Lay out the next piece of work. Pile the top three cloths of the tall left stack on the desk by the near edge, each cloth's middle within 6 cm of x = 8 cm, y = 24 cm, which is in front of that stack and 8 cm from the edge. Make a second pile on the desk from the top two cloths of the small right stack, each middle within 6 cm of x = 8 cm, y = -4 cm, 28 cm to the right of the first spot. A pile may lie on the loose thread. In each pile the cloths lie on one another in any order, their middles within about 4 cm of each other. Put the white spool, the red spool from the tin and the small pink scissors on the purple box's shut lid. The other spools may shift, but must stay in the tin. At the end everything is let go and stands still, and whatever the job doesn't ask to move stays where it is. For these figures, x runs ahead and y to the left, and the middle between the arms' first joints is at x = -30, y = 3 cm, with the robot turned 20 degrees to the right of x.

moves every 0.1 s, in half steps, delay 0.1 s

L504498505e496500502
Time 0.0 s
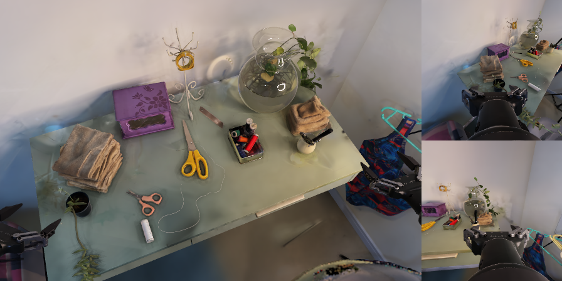C557 R605676354472526592596500529102e624684199 L404676318526559576594502466102e414644177

L515492517504504498500e488502511
L534484536506510494500e473502523
L550476555510514492500e459504538
L565466569511516490500e449502551
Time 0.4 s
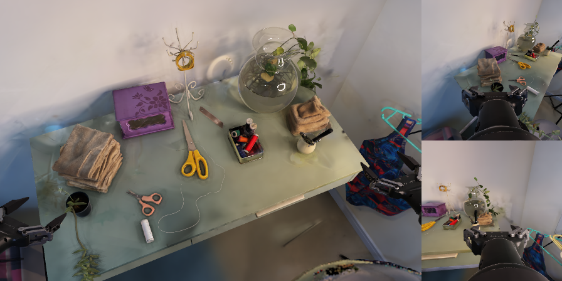C557 R605676354472526592596500529102e624684199 L409674323531556577592501462102e410645180

L582458576512520489500e443500564
L600452582511524486500e438498577
L615446584512526484500e435492589
L628442583511528483500e434486601
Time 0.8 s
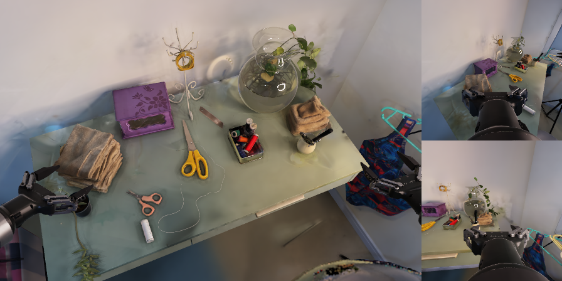C557 R605676354472526592596500529102e624684199 L427665339548546575586496448102e399644194

L639440576509528482500e437478612
L649438568506528483500e442468622
L656442556501530484500e450458632
L662446547497530486500e459446640
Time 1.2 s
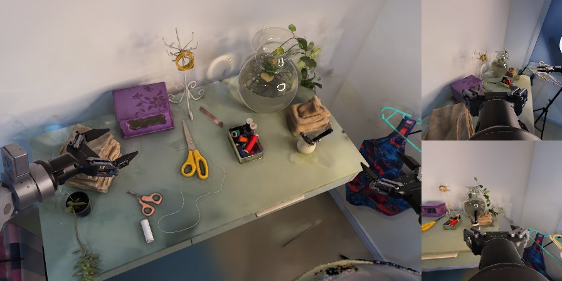C557 R605676354472526592596500529102e624684199 L456653354567535565572488432102e387638217

L661454537493526489500e472434643
L661466526490524494500e487422641
L657482514487522499500e503412639
L652496506482518503500e519402635
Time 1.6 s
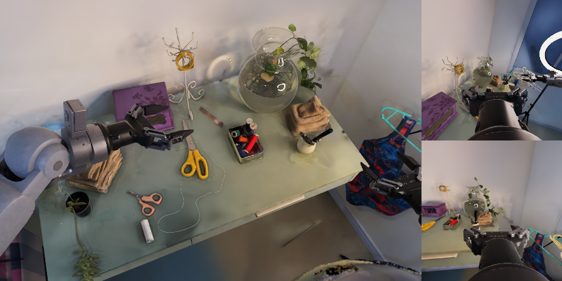C557 R605676354472526592596500529102e624684199 L490644361581532549557478421102e382624246

L637510501480514509500e536392627
L625526496482510514500e551388617
L609542495481506519500e567386604
L592554492481502523500e580384591
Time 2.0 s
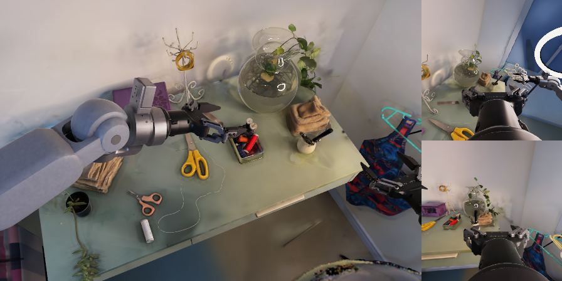C557 R605676354472526592596500529102e624684199 L518647361582543537552469420102e390603271

L571562495483496527500e590386575
L552568497485492531500e599392560
L531572500489490533500e605398547
L513572506490486534500e608406535
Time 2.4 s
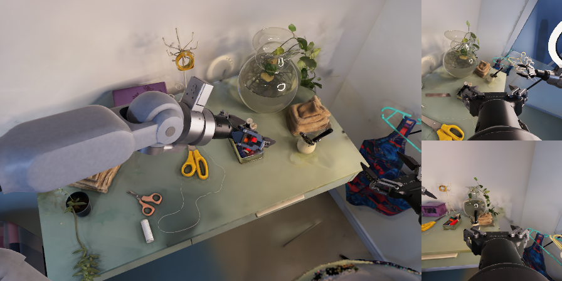C557 R605676354472526592596500529102e624684199 L532660359571563532560470426102e408580286

L496568510493484533500e608416523
L483560513496484533500e606426512
L472552515499484532500e599436503
L467542519502484530500e594446498
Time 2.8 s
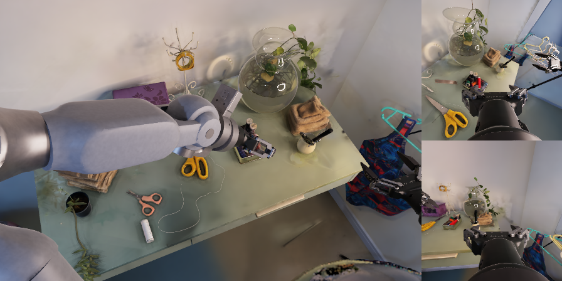C557 R605676354472526592596500529102e624684199 L531673361550579535574482435102e430564291

L465532518503484525500e581456495
L464524515503486521500e569466492
L470516514503490518500e555474492
L476510511503492514500e542482493
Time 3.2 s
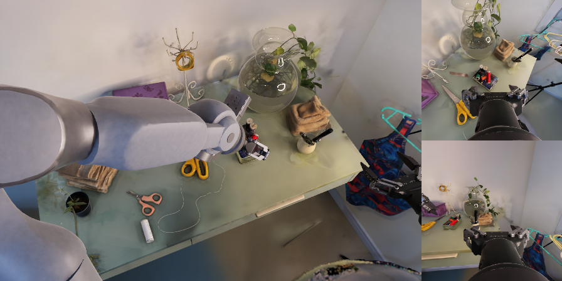C557 R605676354472526592596500529102e624684199 L524680364532586540582496443102e445556290

L485504509502494508500e525490494
L492500505e509496496
hold
hold
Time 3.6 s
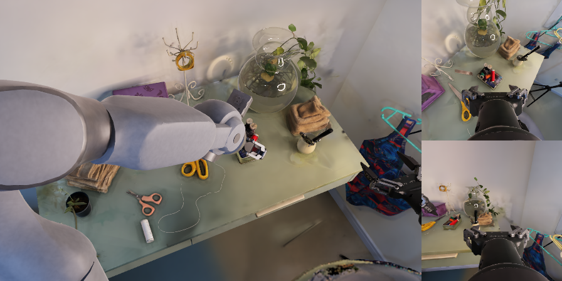C557 R605676354472526592596500529102e624684199 L522681365527587542584500446102e450554290

hold
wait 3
L504510505500502500460
L506522509500502500460
L508530510500502500460e469540542
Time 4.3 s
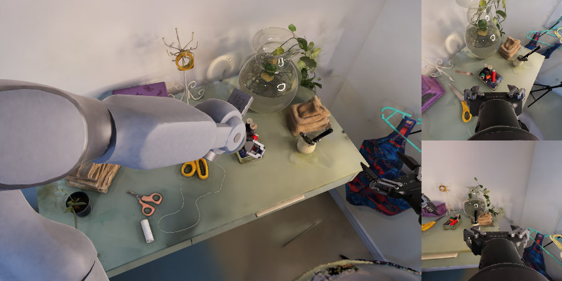C557 R605676354472526592596500529102e624684199 L522682366527587542584501446084e450555291

L507524507500502500460e455546542
L510522506499502497466
L514524509499504497477
L511528509498504499491e478540536
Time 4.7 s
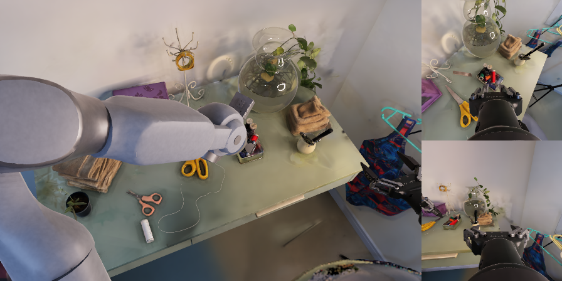C557 R605676354472526592596500529102e624684199 L523687368527586542583501444033e445561298

L507524507e473542532
L509522508
L511524509501502498500
L510528511e490534527
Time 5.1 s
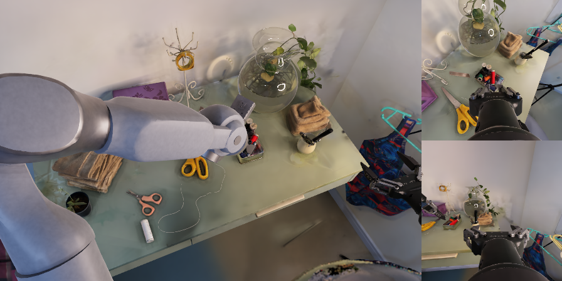C557 R605676354472526592596500529102e624684199 L525691370528586542582501443028e443568303

L507526507498504499500e485536524
L509522508
L510522511
L511526512
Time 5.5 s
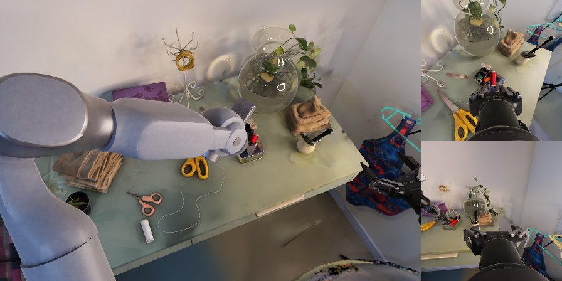C557 R605676354472526592596500529102e624684199 L526696372529586541581501441028e442573307

L511528512e498534525
L508524510e493534522
L507522507
L506518509
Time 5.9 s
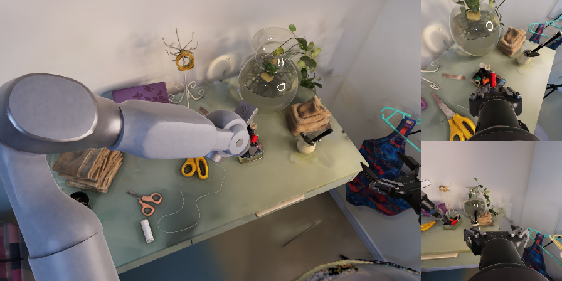C557 R605676354472526592596500529102e624684199 L528701374529587541581501441028e443578311

L506512506500500500472
L503504502500500500472
L501502498500500500482e493508503
L501502498500500500484e492508502
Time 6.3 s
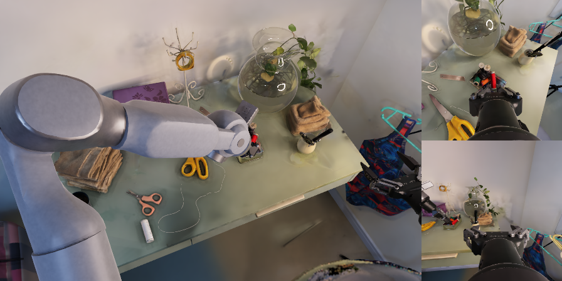C557 R605676354472526592596500529102e624684199 L529702375529586541581501441017e444579313

L501502498498500499484
L501502498500500500484
L498490496
L497478493
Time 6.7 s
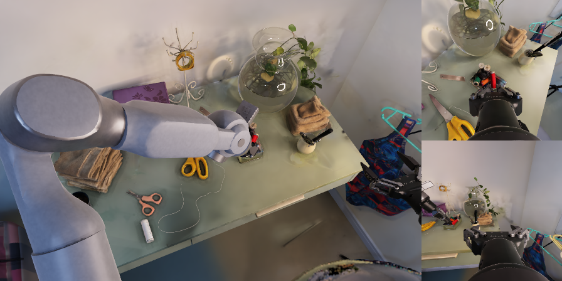C557 R605676354472526592596500529102e624684199 L529702375529587541581501441017e443580313

L496468495
L496468495
L496472495e480494487
L496470495e480494487
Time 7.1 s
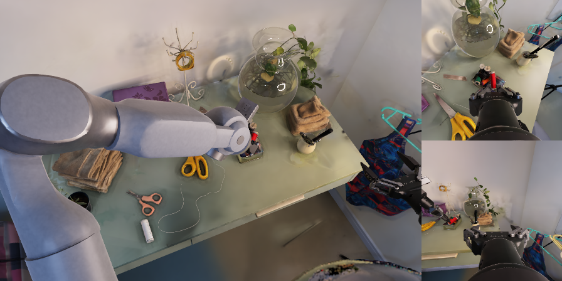C557 R605676354472526592596500529102e624684199 L528697373529587541581501441017e441577310

L497468493
L496468495
L496468495
L496470495
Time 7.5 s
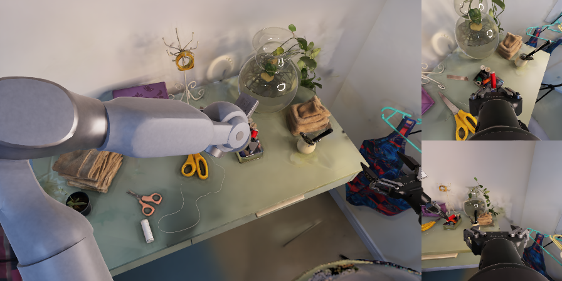C557 R605676354472526592596500529102e624684199 L527692372529587541581501441017e438575307

L498482496
L498494499
hold
hold
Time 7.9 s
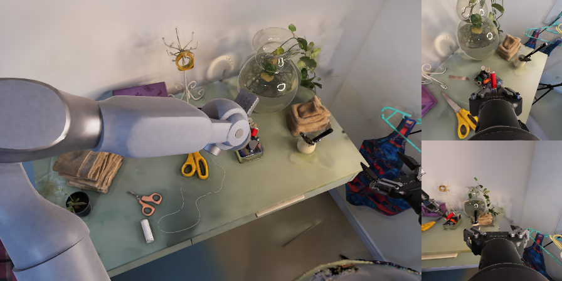C557 R605676354472526592596500529102e624684199 L527689371529587541581501441017e437573306

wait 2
L496492507e495498497
L487480525505502496490e489492488
L474462550511506493490e480484476
L451448566513508494490e473478464
L435436573515508495490e468474456
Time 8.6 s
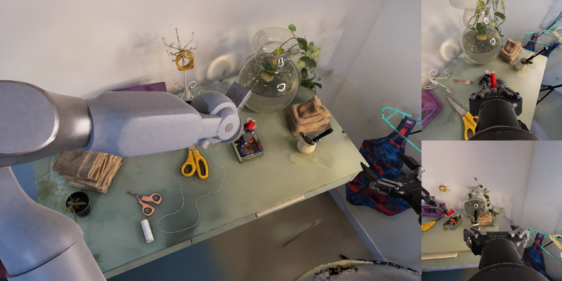C557 R605676354472526592596500529102e624684199 L523684377533584544579501438017e434572302

L419430569515510498490e465474450
L409432558513512499490e462476448
L401438544509510501490e465480447
L400446532508508503490e467482451
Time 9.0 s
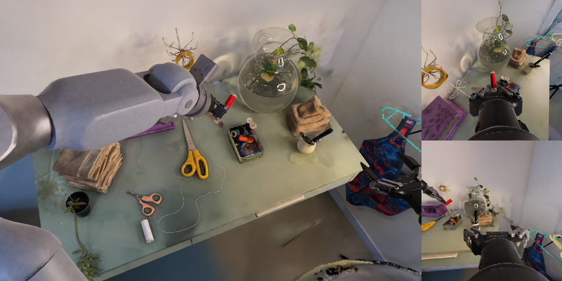C557 R605676354472526592596500529102e624684199 L508671389538579548573506431017e427567293

L412456520505508503490e473486457
L430470510502506504490e478492467
L456482506e487496480
L482492503e496498491
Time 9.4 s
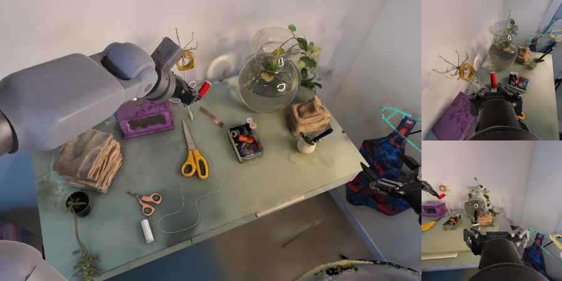C557 R605676354472526592596500529102e624684199 L492663392539579548569510428017e422564285

L494498501
hold
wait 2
L494502506501504503490e503498502
L474510519503510507490e514496509
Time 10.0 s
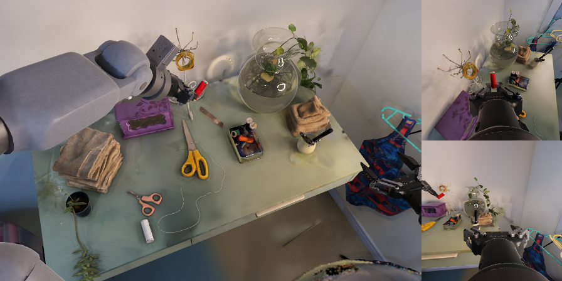C557 R605676354472526592596500529102e624684199 L490663392539579548568510428017e422564285

L446520532502518515490e528494520
L412536535500524526490e540494530
L384538531496530533490e547494534
L358540515488534542490e552496537
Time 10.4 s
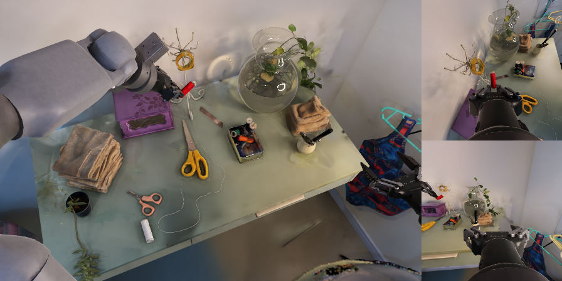C557 R605676354472526592596500529102e624684199 L478668397536584542553519417017e428563288

L344532501483532546490e550498536
L348518487481528545490e546500532
L368506481483520539490e537500523
L418498488487510525490e524502515
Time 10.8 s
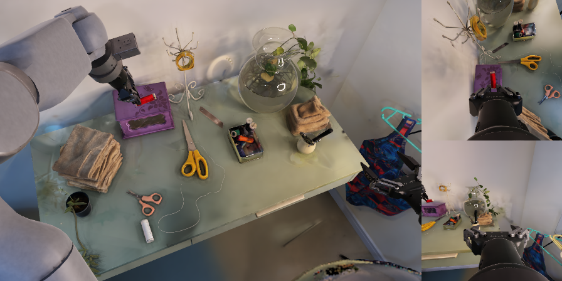C557 R605676354472526592596500529102e624684199 L449674394515596524526520406017e437562295

L469498497494504510490e511502509
L494500501
hold
hold
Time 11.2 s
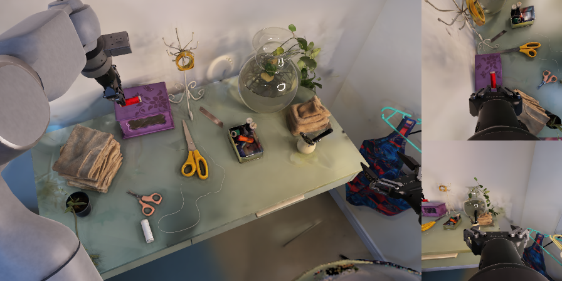C557 R605676354472526592596500529102e624684199 L442673393508598520522517404017e439563296

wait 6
L500510500
L500520500
L500528500
L501528498
L501520498
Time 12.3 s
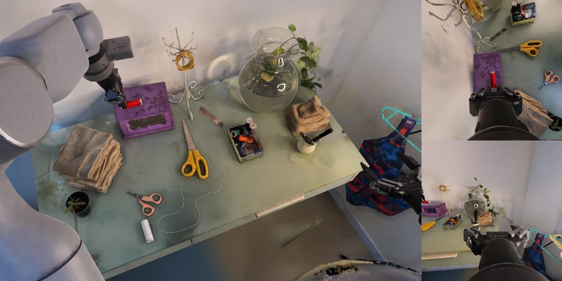C557 R605676354472526592596500529102e624684199 L442677394508598520522517404017e440564298

L500512500
L500508500
L500506500501500498514
L500504500501500498514
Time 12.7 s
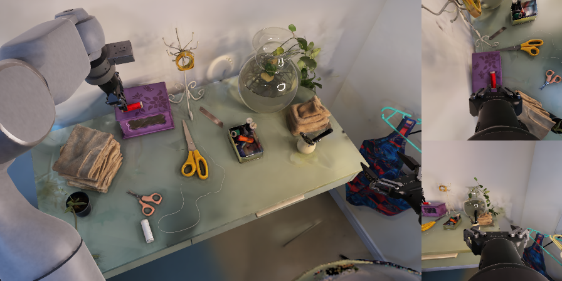C557 R605676354472526592596500529102e624684199 L442679393508598519522517404017e439565298

L500502500500500500512
hold
hold
hold
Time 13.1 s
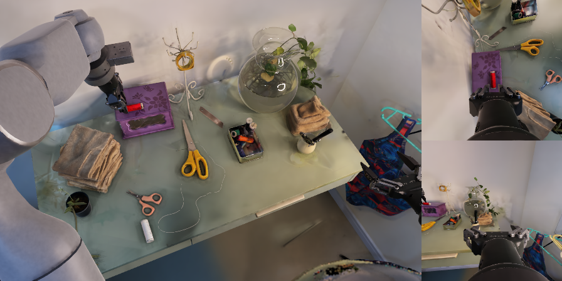C557 R605676354472526592596500529102e624684199 L442680393508598519522517404029e439565298

hold
L500488500
L499476497
L498466499
L497468501
L496470500502498501513
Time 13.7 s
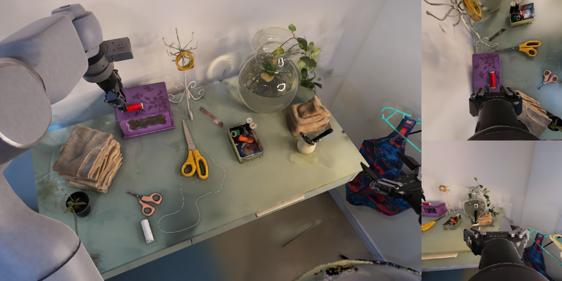C557 R605676354472526592596500529102e624684199 L442676393509598519521517404029e439563297

L497470498502498501513
L498468499500500500509
L498480499e491496492
L496490502e490500494
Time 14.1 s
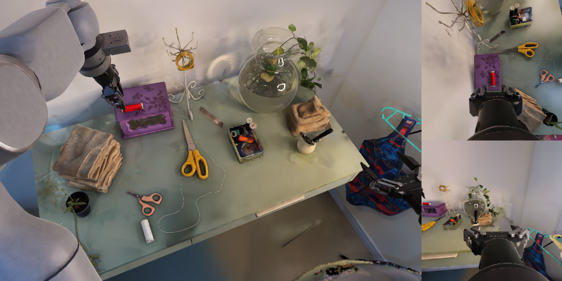C557 R605676354472526592596500529102e624684199 L441671392508598519522517404041e439562295

L500496500
hold
hold
L502500497502502501500e499496494
L504508486500508507500e504492490
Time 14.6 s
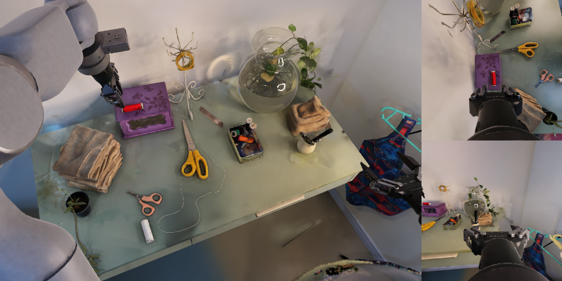C557 R605676354472526592596500529102e624684199 L441670392508598519522517404041e439561294

L512520470499518513500e512486489
L523528453497528519500e520478484
L529536435497538524500e524472477
L535542423496546526500e527468472
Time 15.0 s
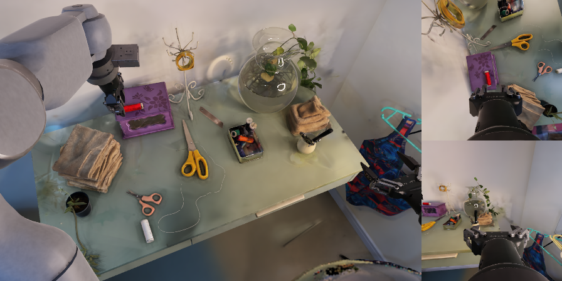C557 R605676354472526592596500529102e624684199 L443674386499598519505519402041e441558292

L538546406493552526500e532466468
L543546395493558526500e535466463
L543548383491562525500e536466459
L544550370489564521500e537466457
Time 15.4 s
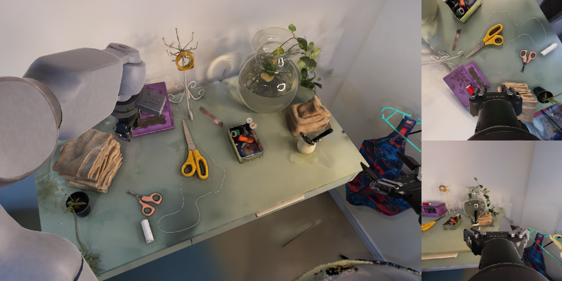C557 R605676354472526592596500529102e624684199 L450682369487597520464514408041e447552285

L543550360486564519500e537468457
L539550352483562515500e537472457
L534548349483558513500e534476457
L524542350482552510500e530478460
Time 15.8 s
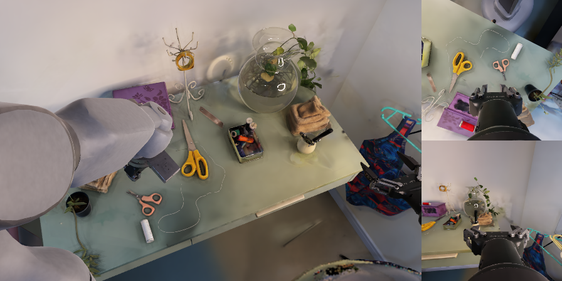C557 R605676354472526592596500529102e624684199 L458691343483597519426500433041e454546277

L520536359481546507500e527482465
L513530378482536505500e523486472
L507522405486526503500e518490478
L502512440492516502500e511494486
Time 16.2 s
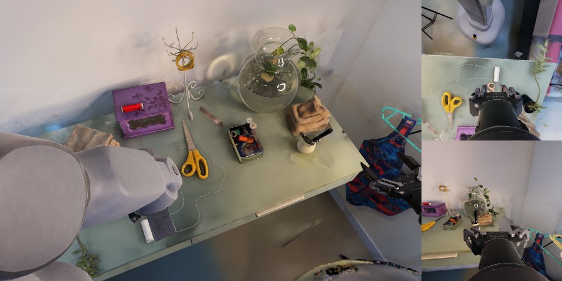C557 R605676354472526592596500529102e624684199 L461698318483598513410490459041e459543270

L500504474496506502500e506498494
L500500493
hold
hold
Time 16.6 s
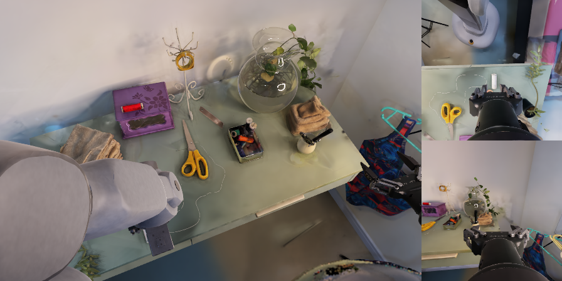C557 R605676354472526592596500529102e624684199 L462699313483598512408488463041e460542269

hold
L496512500
L494524498
L493530496e444524540
L493526496e426528539
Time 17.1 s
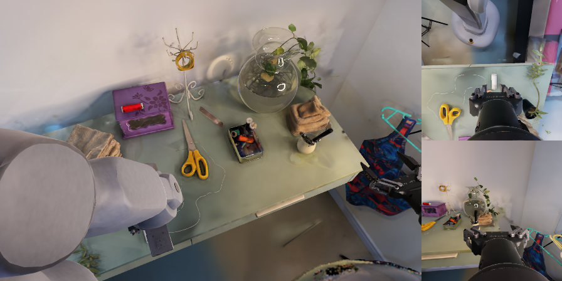C557 R605676354472526592596500529102e624684199 L461701314482598512408488463041e459543272

L502518494
L499514497
L498516499e452524524
L500514500e439526518
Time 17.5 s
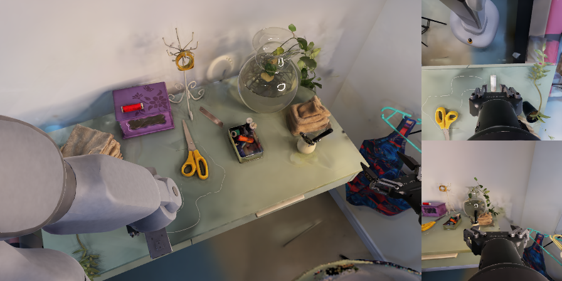C557 R605676354472526592596500529102e624684199 L460705313482598512408487463041e450547277

L504506498499498497460
L502502501499498497460
L500500500498498499469
L500500500500500500482
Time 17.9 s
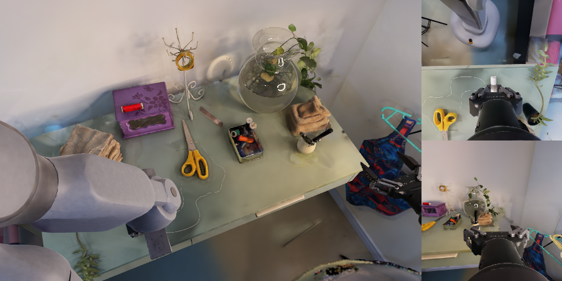C557 R605676354472526592596500529102e624684199 L460706313483598511408488463018e443550279

L500500500500500500482
L501502498500500500482
L501490498
L504476498
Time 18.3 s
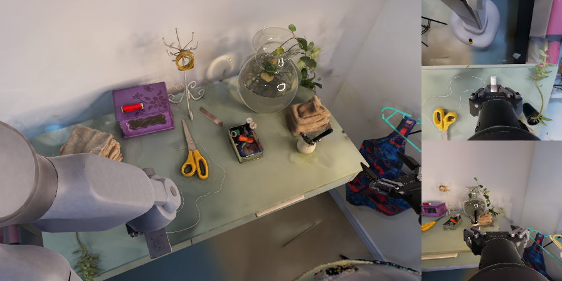C557 R605676354472526592596500529102e624684199 L460706313483598511408488462018e443550278

L503468499
L503470499e471496463
L503470499e467498465
L506472499
